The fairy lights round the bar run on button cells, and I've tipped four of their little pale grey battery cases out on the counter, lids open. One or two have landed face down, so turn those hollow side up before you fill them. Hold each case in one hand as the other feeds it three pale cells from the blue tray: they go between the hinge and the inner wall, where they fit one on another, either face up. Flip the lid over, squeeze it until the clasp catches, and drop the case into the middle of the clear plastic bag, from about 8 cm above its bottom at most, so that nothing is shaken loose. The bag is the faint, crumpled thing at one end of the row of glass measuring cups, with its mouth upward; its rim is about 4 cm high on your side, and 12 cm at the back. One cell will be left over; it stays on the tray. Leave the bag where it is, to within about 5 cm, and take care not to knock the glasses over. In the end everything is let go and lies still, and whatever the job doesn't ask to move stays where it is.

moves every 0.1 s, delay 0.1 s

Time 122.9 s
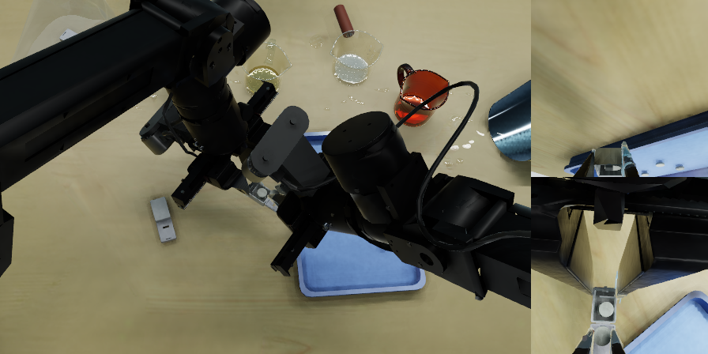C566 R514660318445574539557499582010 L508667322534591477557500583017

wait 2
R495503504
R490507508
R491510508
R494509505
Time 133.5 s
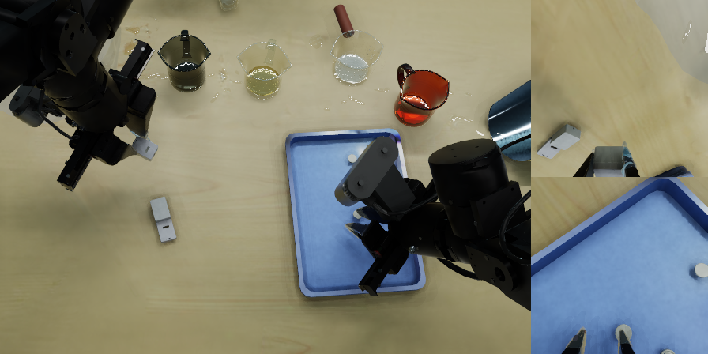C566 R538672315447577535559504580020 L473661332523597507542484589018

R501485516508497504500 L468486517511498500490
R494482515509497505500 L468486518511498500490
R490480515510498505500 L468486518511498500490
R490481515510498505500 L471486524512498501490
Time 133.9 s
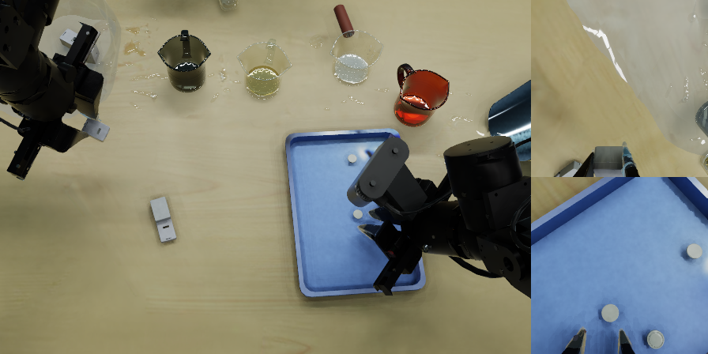C566 R542674315448579533558504581020 L458659337518597519538475589018

R491481516510498505500 L475487530513499501490
R492481516510499505500 L478487533513499501490
R492483514508499505500 L486488538513499501490
R494488509505499503500 L493489543513499501490
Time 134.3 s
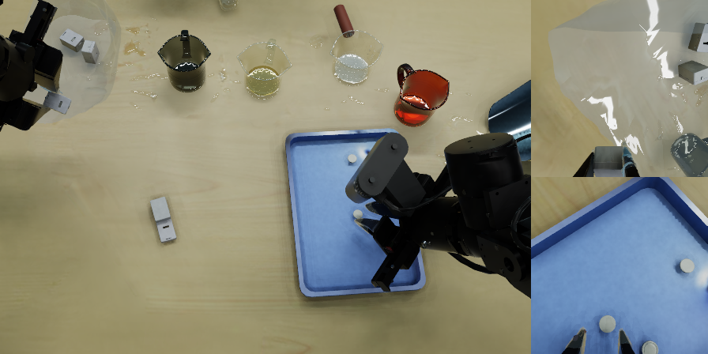C566 R540670317445575537557501582020 L448658347513595530536468587018

R497494505503499502500 L497489545513499501490
R499498502 L499489531510499500490
L500491527508499500490
L502494526507500500490
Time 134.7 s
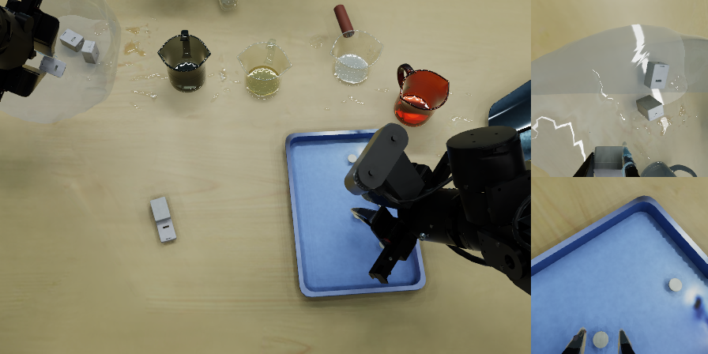C566 R539669319444573539557500582020 L446658358510592537536462585018

L502495528508499500490
L502493525508500500490
L502490519507500499490
L502492515506500498490
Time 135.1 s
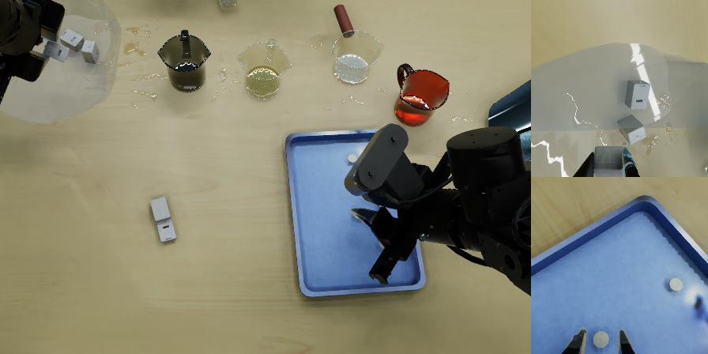C566 R539669318444573539556500583020 L446661364507591541536459584018

L503494513504500498490
L503495514504500498490
L502494513504501498490
L502493512505501498490
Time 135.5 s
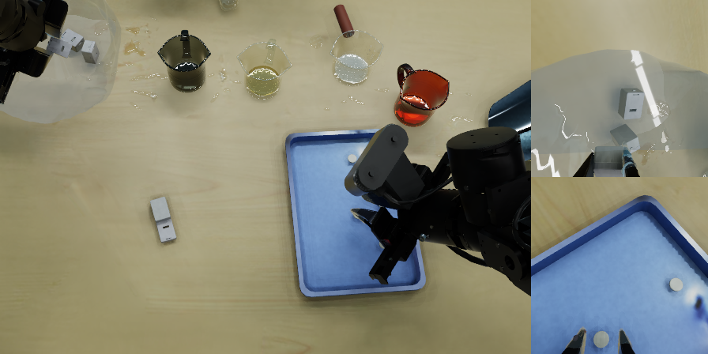C566 R539669318444573539556500583020 L446663366507591541536459584018

L502493513505501498490
L503493512504501498490
L503492509504501498490
L503489507504501498490
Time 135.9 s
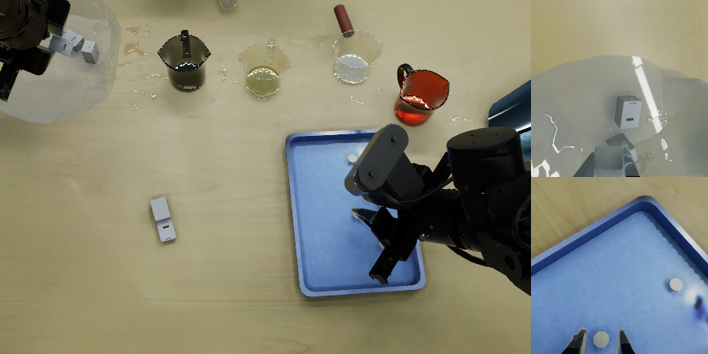C566 R539669318444573539556500583020 L446665368507591541536459584018

L503488507504501498490
L502488506504501498490
L502488506504501498490
L502489506504501498490
L503490506504501498490
L503492504503501498490
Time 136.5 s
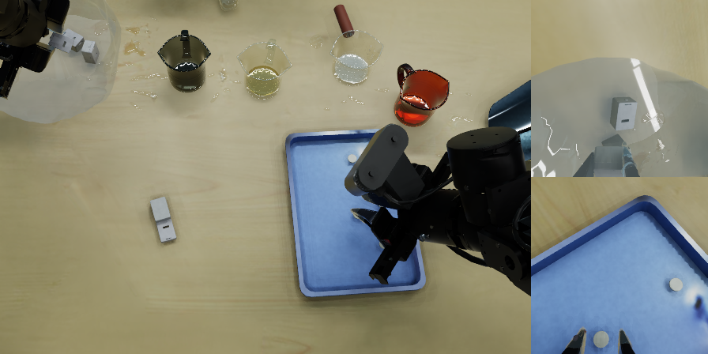C566 R539669318444573539556500583020 L446664369508590543536457583018

L502494502
L501497501
hold
hold
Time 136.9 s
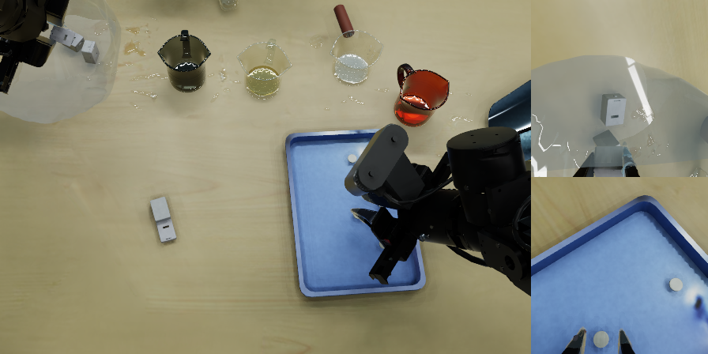C566 R539669318444573539556500583020 L446662370509589544536455582018

hold
L500500500500500500514
L500500500500500500511
L500500500500500500508
hold
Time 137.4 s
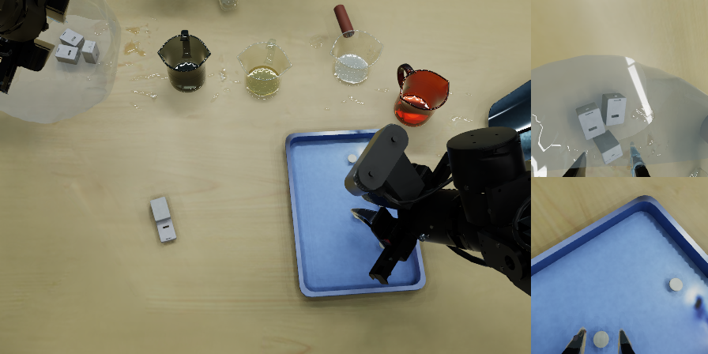C566 R539669318444573539556500583020 L446662370509589544536455582028

hold
hold
L500492493498506503500
L500483485496512506500
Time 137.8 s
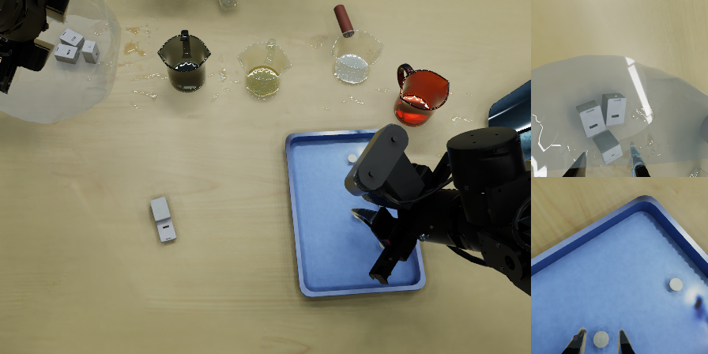C566 R539669318444573539556500583020 L446661370509589544538456582028

L500480477494517508500
L501483473493519509500
L505492468492520510500
L507497466493520510500
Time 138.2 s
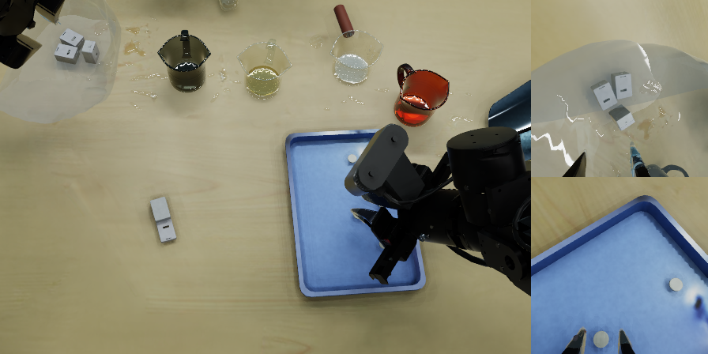C566 R539669318444573539556500583020 L446654363509592538556464575028

L510502466494520511500
L511507466494519512500
L513510469495519512500
L515510471496518512500
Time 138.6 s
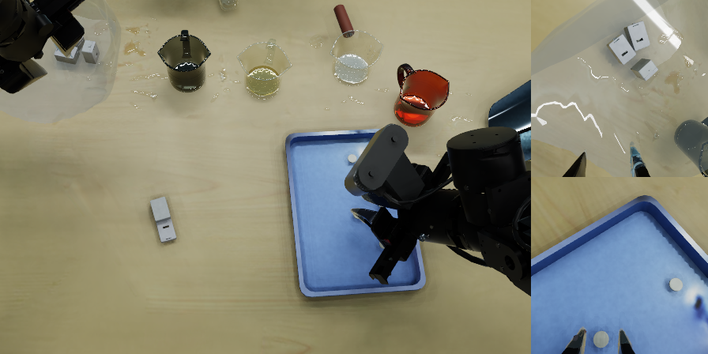C566 R539669318444573539556500583020 L452654350506595529578477558028

L516510472497518512500
L515511472498518513500
L515511472499518513500
L515511474500517513500
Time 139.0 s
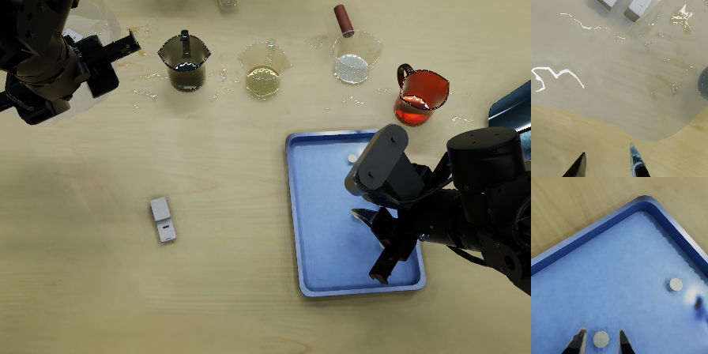C566 R539669318444573539556500583020 L460657340500596526592490537028

L515510475501517512500
L515510475501517512500
L515509475502517512500
L515509476503516513500
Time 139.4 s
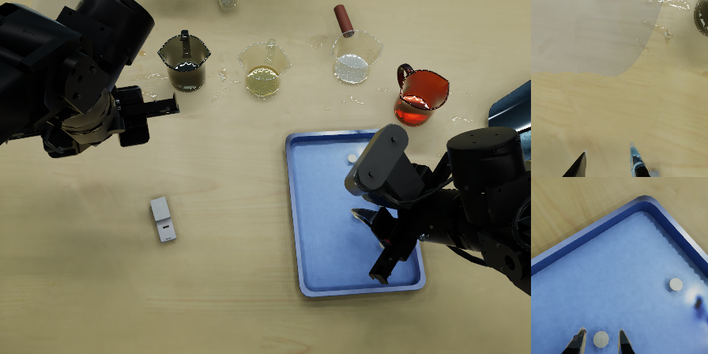C566 R539669318444573539556500583020 L467659331494596528599502515028

L515509476503516513500
L515510476504516512500
L515509476505516512500
L513508479505515511500
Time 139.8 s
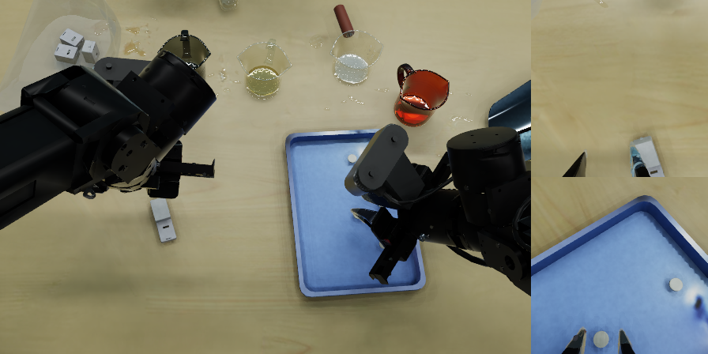C566 R539669318444573539556500583020 L474662323489594533599513496028

L507506487504509508500
L505505489504507507500
L504505490504507507500
L505505489504508506500
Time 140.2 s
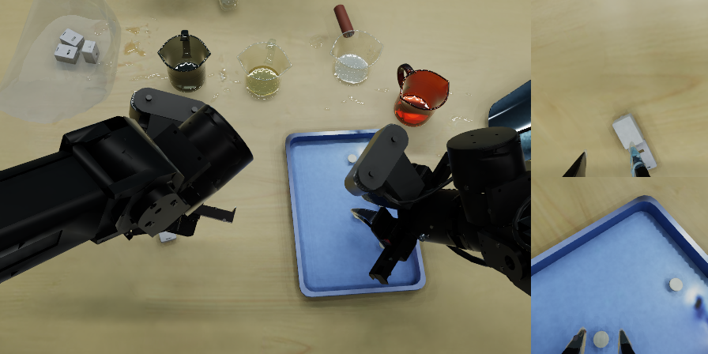C566 R539669318444573539556500583020 L480664316487591540596522481028

L504504491504506506500
L501503495503503505500
L500503496503502504500
L499504496502502505500
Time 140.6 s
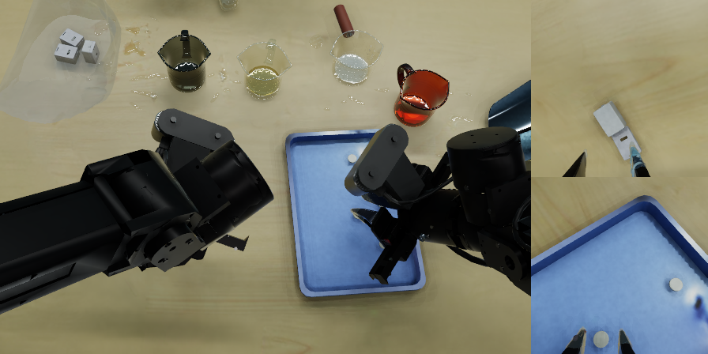C566 R539669318444573539556500583020 L482664314487589543594525475028

L500504495502503505500
L500504495503503505500
L499505494503503505500
L498504497502502504500
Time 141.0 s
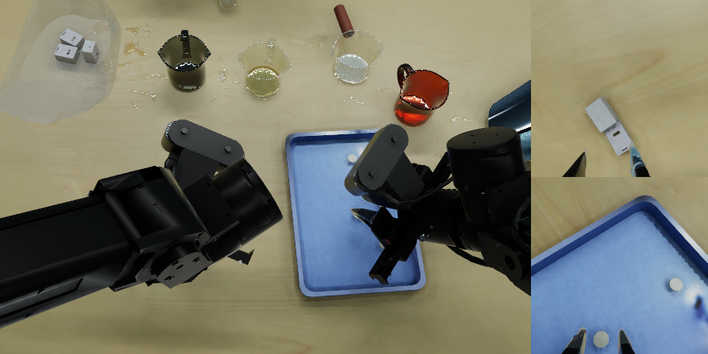C566 R539669318444573539556500583020 L484665311487588546591529471028

L497503499498521514500
L496502501495540525500
L495502501493553532500
L496502501493557534500
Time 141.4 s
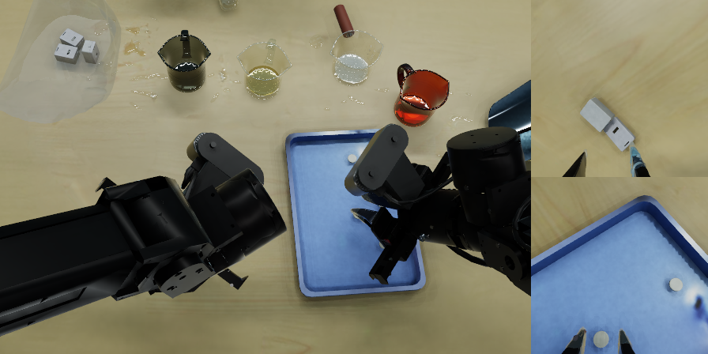C566 R539669318444573539556500583020 L484665311487588546566542437028

L496502500493558535500
L496503500493558535500
L496503500492558535500
L496503500492558535500
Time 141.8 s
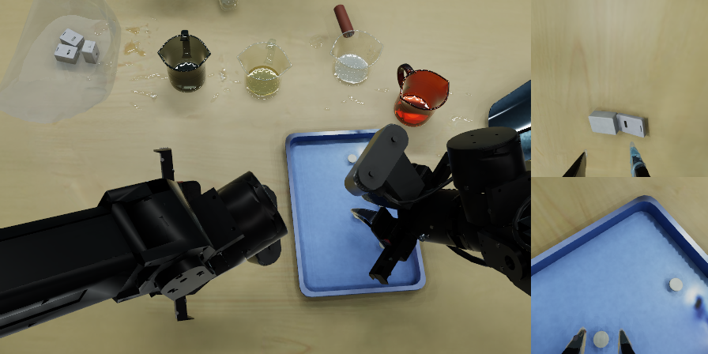C566 R539669318444573539556500583020 L485665312487588546490545411028

L496503500492558535500
L496503500492558535500
L496503500492558535500
L496503500492558535500
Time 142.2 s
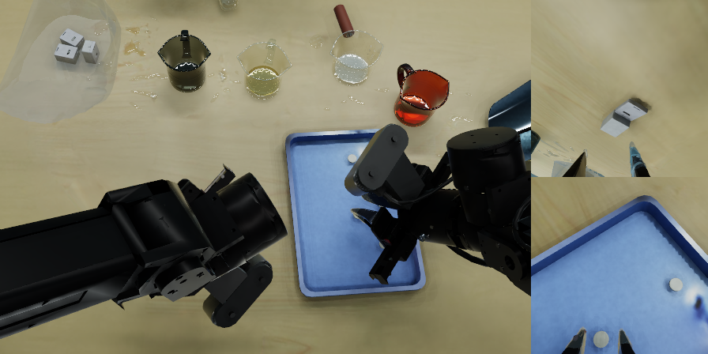C566 R539669318444573539556500583020 L485665312485588546421518441028

L496503500495537523500
L496502499497517512500
L497502499499504505500
L497502499500501503500
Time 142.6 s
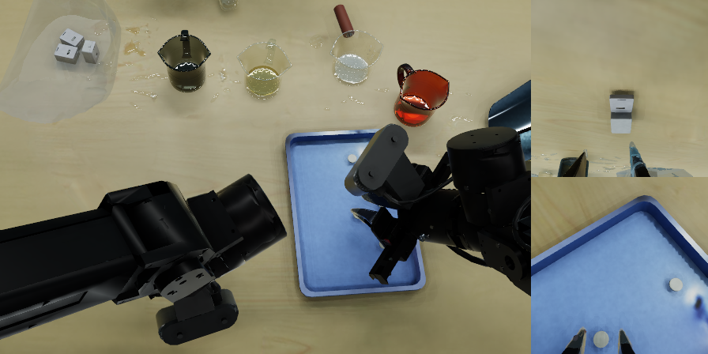C566 R539669318444573539556500583020 L485665312485587546405500469028

L497502499
L496503499
L496502499
L497502499
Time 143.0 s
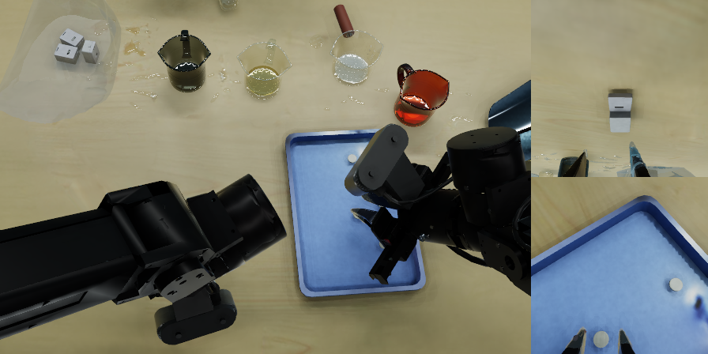C566 R539669318444573539556500583020 L485665312484587546405499469028

L499501500
hold
hold
hold
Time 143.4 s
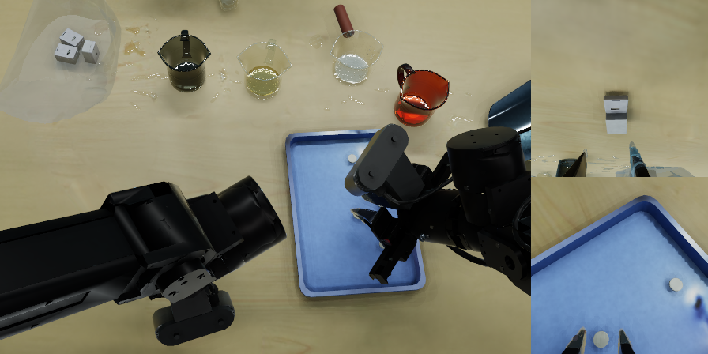C566 R539669318444573539556500583020 L484665312483587546405498469028

hold
L498509500
L495519500500499500500
L497521501
L500517502
L502514502
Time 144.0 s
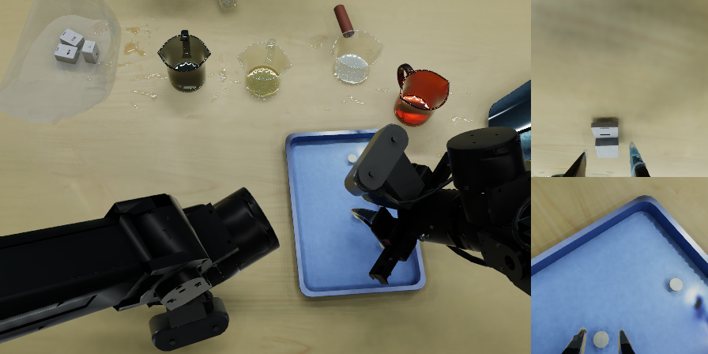C566 R539669318444573539556500583020 L483672311482587546405497469028

L501514502
L501508502
L502503501
L501501501500500499481
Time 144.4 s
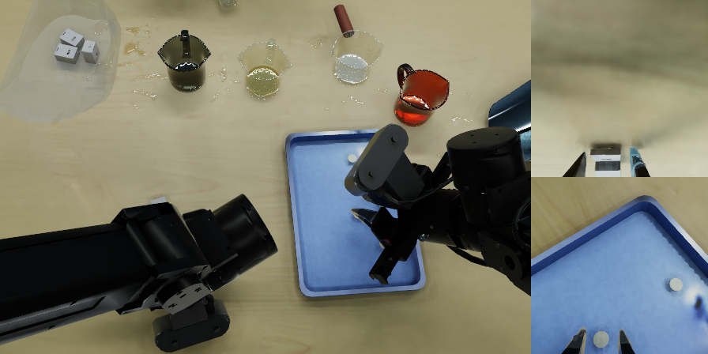C566 R539669318444573539556500583020 L483675312483587546405498469028

L501501500500500500481
L501501500500500500490
L500501500499500500493
L500501500499500499493
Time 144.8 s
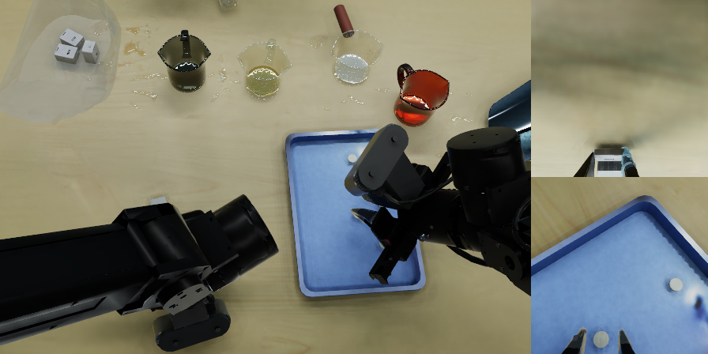C566 R539669318444573539556500583020 L483675312482587547405498469017

L500501499499500499493
L501492499497498499490
L501484499496496498490
L500482499492490497490
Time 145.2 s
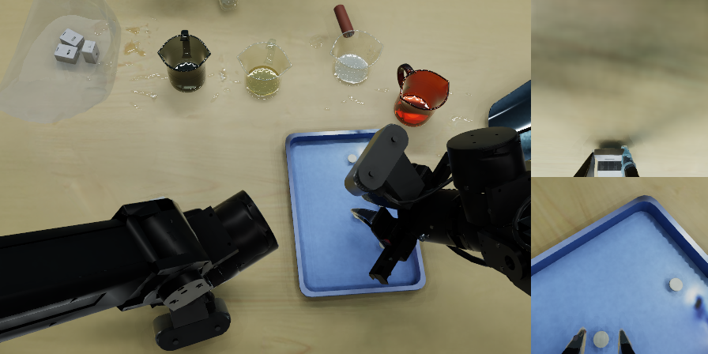C566 R539669318444573539556500583020 L483674312482588545405497468017

L499486498488486495490
L498489497486484494490
L498490495485484494490
L500490496486484493490
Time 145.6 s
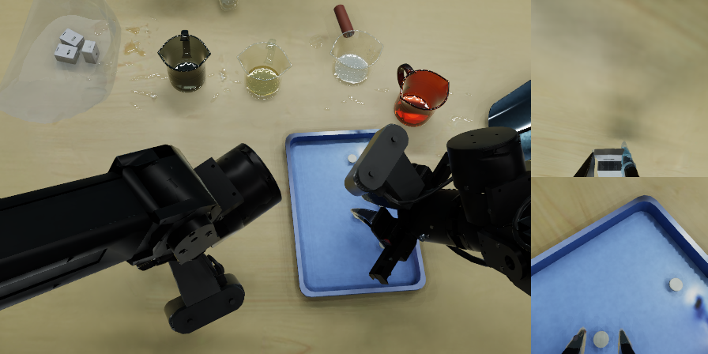C566 R539669318444573539556500583020 L483669312483594529412498453017

L500490496486484492490
L501490497487484491490
L503490497487484491490
L505492498488484490490
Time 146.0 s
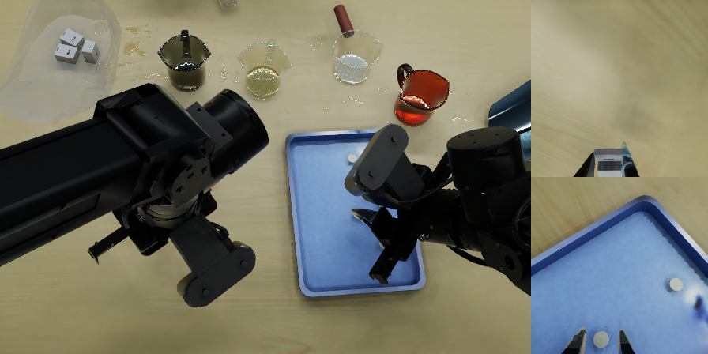C566 R539669318444573539556500583020 L484665313490599509424498435017

L506494499488484489490
L508495500488484488490
L511497501489484488490
L512498502490484487490
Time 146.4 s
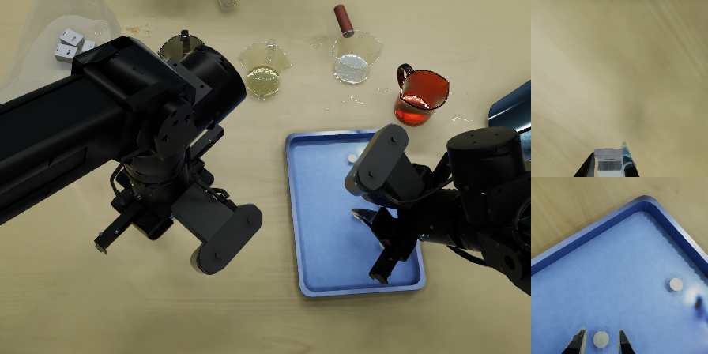C566 R539669318444573539556500583020 L486663314504600495439498421017

L513498502490484486490
L514497504491484485490
L515497504492484485490
L515498505493484485490
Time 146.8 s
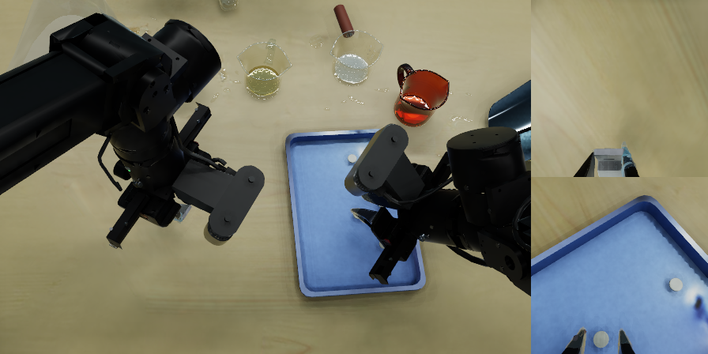C566 R539669318444573539556500583020 L489663315519597488453498412017

L514498504493484485490
L514497505494484483490
L515495505495483483490
L516494506496484482490
